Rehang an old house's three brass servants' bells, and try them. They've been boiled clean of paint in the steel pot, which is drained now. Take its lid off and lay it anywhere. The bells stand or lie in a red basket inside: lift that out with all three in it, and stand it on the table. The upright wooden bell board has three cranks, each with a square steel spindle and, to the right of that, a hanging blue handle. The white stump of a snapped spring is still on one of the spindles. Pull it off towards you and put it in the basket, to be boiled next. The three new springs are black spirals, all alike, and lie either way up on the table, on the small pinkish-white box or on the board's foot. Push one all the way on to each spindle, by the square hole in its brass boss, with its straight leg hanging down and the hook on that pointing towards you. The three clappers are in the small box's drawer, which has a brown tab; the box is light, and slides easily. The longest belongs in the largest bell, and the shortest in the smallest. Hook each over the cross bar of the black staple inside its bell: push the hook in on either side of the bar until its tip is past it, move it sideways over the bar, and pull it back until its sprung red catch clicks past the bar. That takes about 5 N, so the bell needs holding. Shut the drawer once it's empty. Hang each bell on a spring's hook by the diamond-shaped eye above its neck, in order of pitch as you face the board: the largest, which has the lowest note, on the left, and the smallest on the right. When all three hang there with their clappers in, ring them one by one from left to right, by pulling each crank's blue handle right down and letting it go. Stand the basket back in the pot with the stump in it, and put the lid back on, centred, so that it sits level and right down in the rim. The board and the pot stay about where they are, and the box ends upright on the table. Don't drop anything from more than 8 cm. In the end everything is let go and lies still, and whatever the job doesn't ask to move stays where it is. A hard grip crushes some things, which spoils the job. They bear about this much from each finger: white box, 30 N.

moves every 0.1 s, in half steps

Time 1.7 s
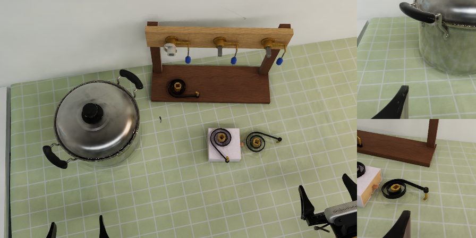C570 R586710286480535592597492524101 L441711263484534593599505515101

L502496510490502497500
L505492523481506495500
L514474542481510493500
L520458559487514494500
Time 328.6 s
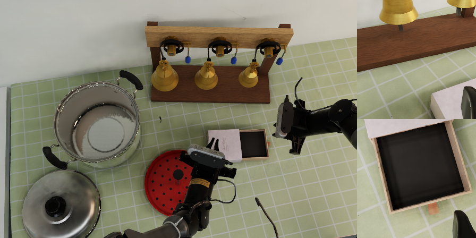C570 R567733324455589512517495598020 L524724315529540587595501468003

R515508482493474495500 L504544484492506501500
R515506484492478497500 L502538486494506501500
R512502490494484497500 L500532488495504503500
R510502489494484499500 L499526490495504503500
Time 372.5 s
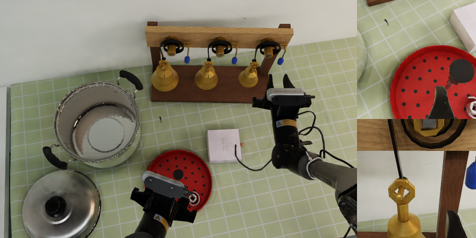C570 R565708355501518598600499499032 L497707284524572565594500466048

L517544539
L518546543
L517538539
L515532535
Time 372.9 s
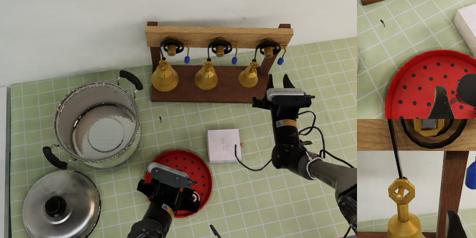C570 R565708355501518598600499499032 L499714290523573565594500466048

L511520524
L506508515
L505500509502500498460
L503500508502500498460
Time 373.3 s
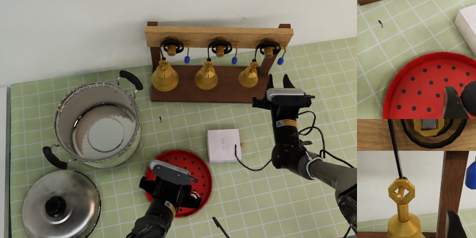C570 R565708355501518598600499499032 L500716291524572565594500466029

L503500507502500500468
L503500505502502500475
L501500504502502500475
L501500504502502500475
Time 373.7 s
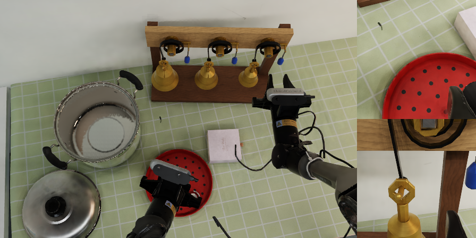C570 R565708355501518598600499499032 L500716292524572565594500465026

L502478502
L504458501
L497432504
L489410508505496497490
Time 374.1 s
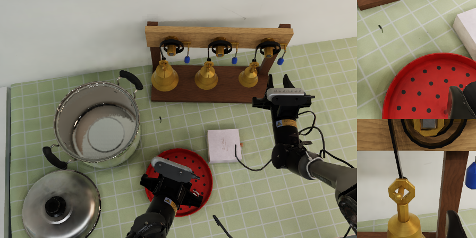C570 R565708355501518598600499499032 L500712292523573564594501465026

L480386509505498495490
L474372510503500494490
L468366513503502494490
L466366511501502492490
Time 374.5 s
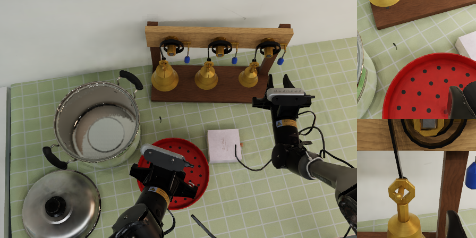C570 R565708355501518598600499499032 L496694295523573565594500466026

L459382516503502494490
L453394519503502494490
L446416526503504496490
L441430532502504498490
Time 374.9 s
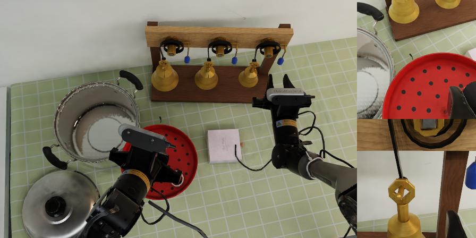C570 R565708355501518598600499499032 L486681300522573564594500467026

L456448524504504499490
L455460528504504499490
L448472535
L446474538504502499490
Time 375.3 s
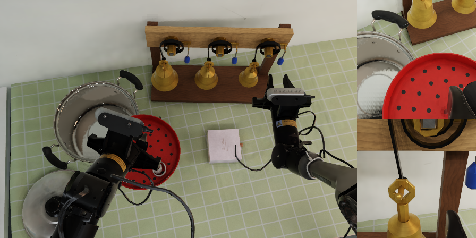C570 R565708355501518598600499499032 L476677305521574563594501467026

L444474540506502499490
L441474542507502497490
L443476542507504497490
L443478544508504497490
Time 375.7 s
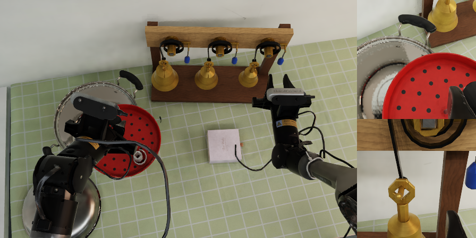C570 R565708355501518598600499499032 L465677313521575563595501468026

L445480546508504497490
L447480545508504497490
L453482544508504497490
L462482539508504497490
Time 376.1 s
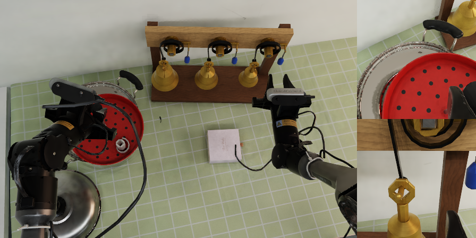C570 R565708355501518598600499499032 L454678320521575563594501467026

L471482534508504497490
L478482529508504497490
L484480524508504497490
L489480519509504495490
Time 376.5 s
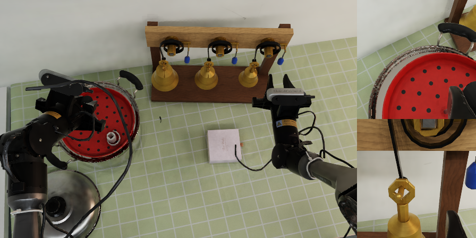C570 R565708355501518598600499499032 L449680324521575563594502466026

L492480515509504495490
L494478513507502495490
L496478514507502497490
L496478514508502497490
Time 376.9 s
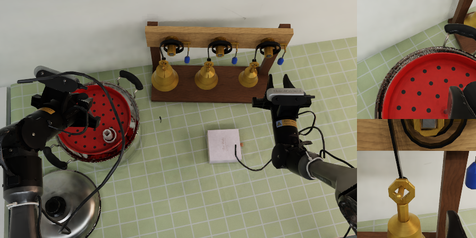C570 R565708355501518598600499499032 L446681326522575563594501466026

L496478514508502497490
L501476510509502495490
L505474507509502495490
L509472505508502497490
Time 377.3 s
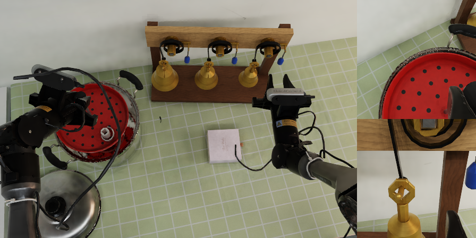C570 R565708355501518598600499499032 L445681328522574563594501466026

L510472503508502497490
L510472503508502497490
L510474503507502497490
L508478501507502497490
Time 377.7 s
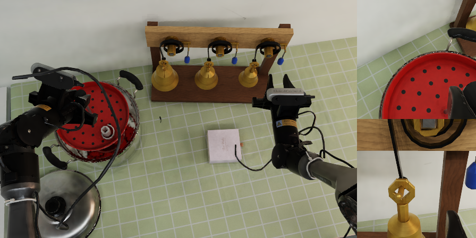C570 R565708355501518598600499499032 L445680328523573564594501465026

L506484499
L504490499
L502492498
L500494498
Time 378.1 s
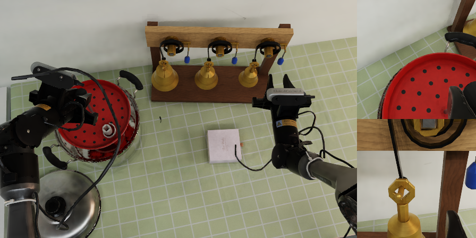C570 R565708355501518598600499499032 L446679328524572565594501465026

L500496498
hold
hold
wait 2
L498514498
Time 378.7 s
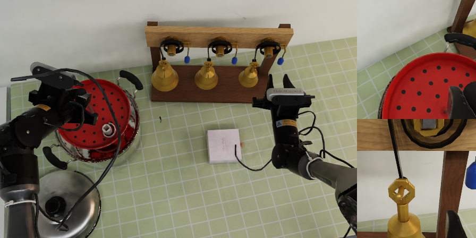C570 R565708355501518598600499499032 L446678328524572565593501464026

L497526493500498498490
L497540495
L494546499
L495548503
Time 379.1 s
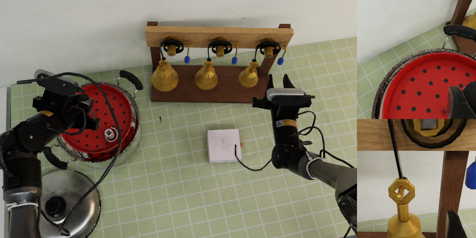C570 R565708355501518598600499499032 L447684327525572565593500464026

L495548503
L495548505
L495550503
L495554503
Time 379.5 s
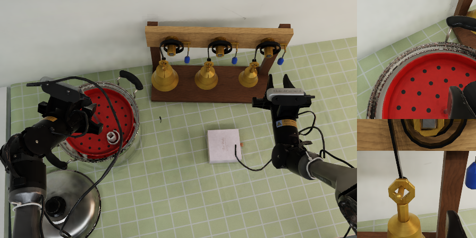C570 R565708355501518598600499499032 L447691327525571566593500464026

L495562503
L495566505
L497570506496500499490
L497572504
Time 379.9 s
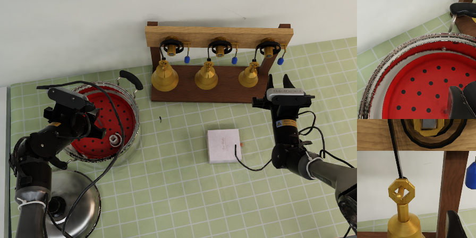C570 R565708355501518598600499499032 L447699327525571566593500464026

L498572502
L498572502
L498570502
L498560502
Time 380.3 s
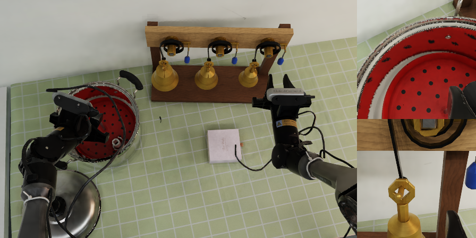C570 R565708355501518598600499499032 L447708327525571566593500464026

L498552500
L500544498
L500542498
L501534496
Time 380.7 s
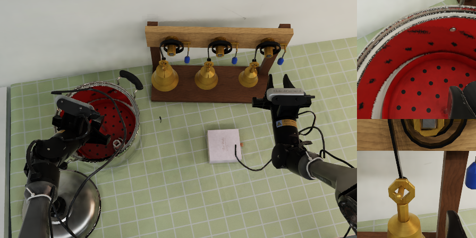C570 R565708355501518598600499499032 L447713328525570567593501464026

L501526496
L503520496494500499523
L503518496494500499523
L503518496494500499518
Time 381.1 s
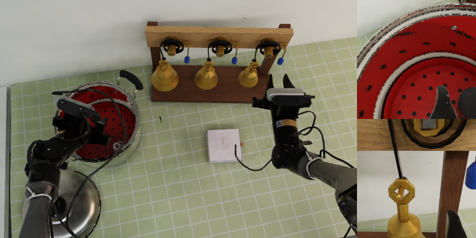C570 R565708355501518598600499499032 L446713328525570567594500465046

L503518496
L501516496
L501512496
L501508496
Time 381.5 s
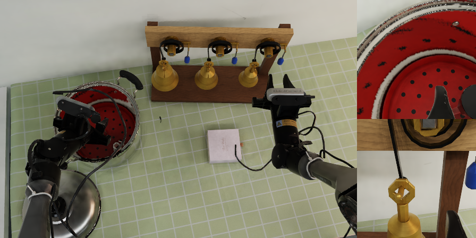C570 R565708355501518598600499499032 L446715328525571566594500465048

L496494483
L490482470
L486462456
L484446447
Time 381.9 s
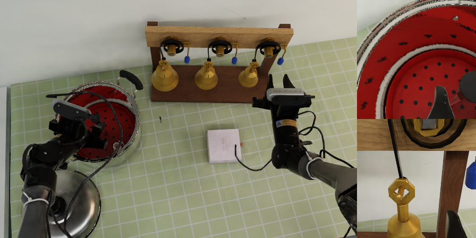C570 R565708355501518598600499499032 L444712324524572565594500465048

L487448452
L490458456
L496476471
L499490482
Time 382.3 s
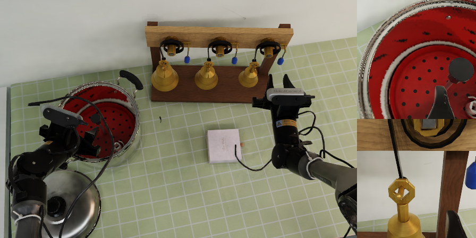C570 R565708355501518598600499499032 L443706319525572565593500464048

L502496488
L501496492
L501496492
L501496492
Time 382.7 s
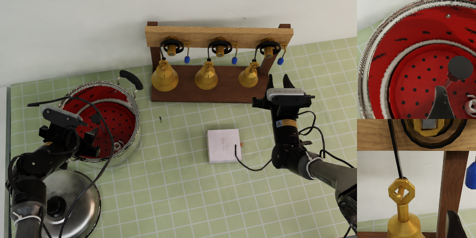C570 R565708355501518598600499499032 L442706318525572565594500465048

L501496494
hold
hold
hold
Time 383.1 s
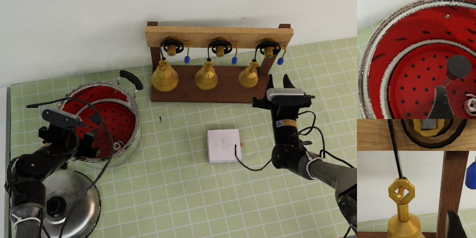C570 R565708355501518598600499499032 L443705318525572565594500465048

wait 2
L489496480498498502500
L478490460498496502500
L468486441496492501500
L464486432496492501500
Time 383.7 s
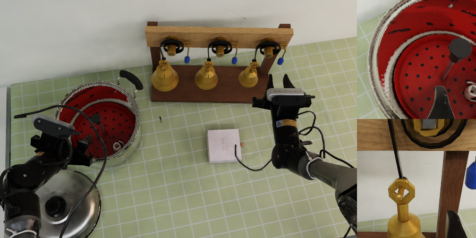C570 R565708355501518598600499499032 L438703311522573565595500468048

L462486428494492501500
L462492426493492503511
L463498424493492503511
L466502426493492503505
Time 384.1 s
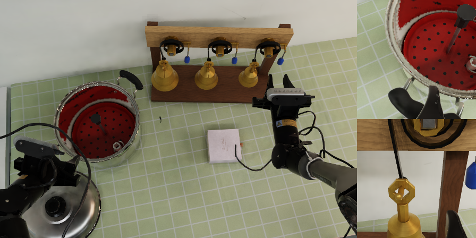C570 R565708355501518598600499499032 L432701298518575564597499474058

L468516429492492503500
L468528429492492503500
L470534431492492503500
L472540431492492503500
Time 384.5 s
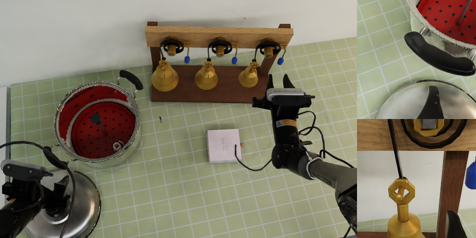C570 R565708355501518598600499499032 L426705286513578562598499481058

L473542433492492501500
L473546433492494501500
L484532457496496501500
L487526464496498501500
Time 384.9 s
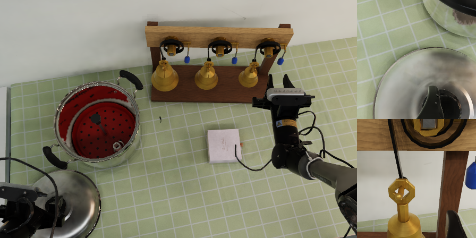C570 R565708355501518598600499499032 L422712276509581558599499485058

L487524466496496501500
L485526465
L489524468496498501500
L492520475
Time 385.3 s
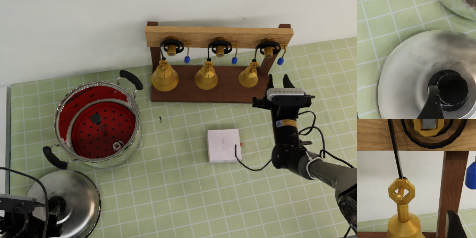C570 R565708355501518598600499499032 L419716270507582557599500489058

L496512485
L498512488498500500500
L498512490
L498512488
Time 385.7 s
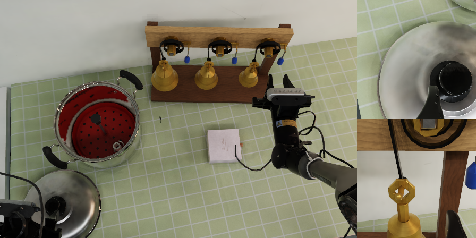C570 R565708355501518598600499499032 L419717268506582556599500490058

L498512488498500500500
L498514488
L498514488498500498500
L499510492
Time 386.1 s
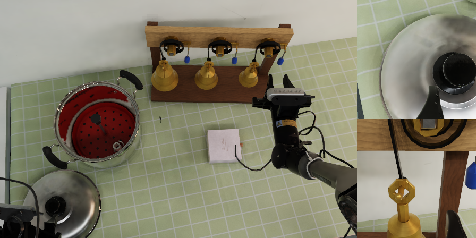C570 R565708355501518598600499499032 L418719266505583556600500491058

L501506496
L502504500
L502506500
L502504500
